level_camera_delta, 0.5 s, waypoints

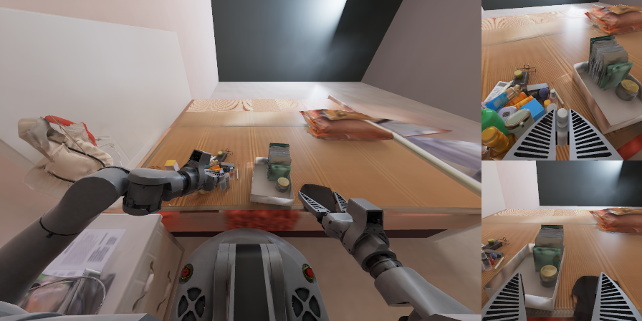R 285 427 290, 0 37 93, 100 -1 0, 119. L -88 444 409, 33 63 70, 91 -1 -42, 18. Base. Camera 643, 0 66 75, 100 0 0

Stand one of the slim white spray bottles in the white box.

R500500500500500500499 L546501538500507500494 B500500500
